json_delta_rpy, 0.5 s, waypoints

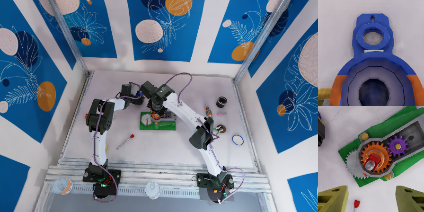R 336 29 189, 32 4 -95, -47 -86 -19, 47. L 538 183 31, 70 -27 -66, -37 -93 -1, 89. Camera -165 18 991, 55 0 -84, 4 -100 3

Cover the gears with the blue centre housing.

{"right": {"position": {"x": 0.0, "y": 0.0, "z": 0.1}, "rotation": {"roll": -0.2, "pitch": 0.1, "yaw": 0.3}}, "left": {"position": {"x": 7.4, "y": -7.6, "z": -1.0}, "rotation": {"roll": -0.5, "pitch": -1.6, "yaw": 0.2}}}
